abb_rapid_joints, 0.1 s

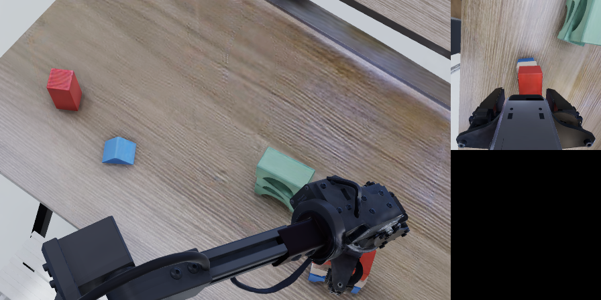R joints -30 2 30 0 59 -131, 236 -129 98, 0 0 -100, 98 21 0, 56. Camera 1 -132 848, 33 22 -92, 55 -83 0
MoveAbsJ [-29.8,2.1,30.2,-0.5,58.6,-131.1], vmax, fine, tool0;
g_MoveTo 56.0;

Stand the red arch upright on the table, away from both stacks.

MoveAbsJ [-29.5,2.8,31.1,-0.5,57.0,-130.6], vmax, fine, tool0;
